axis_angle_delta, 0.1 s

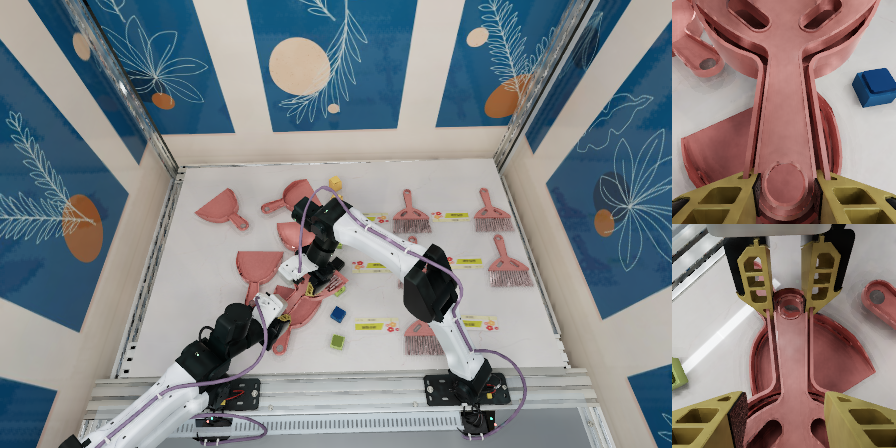R 226 92 133, -41 44 -80, 72 70 2, 39. L 177 148 74, 60 -58 -56, -69 -72 1, 23. Camera -140 6 974, 55 0 -84, -2 -100 -1

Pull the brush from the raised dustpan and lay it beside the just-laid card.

right position: -1.5 2.2 -2.2; rotation: 0.54 0.42 0.73 2.3; gripper: 3.9
left position: 0.0 0.0 0.0; gripper: 0.0
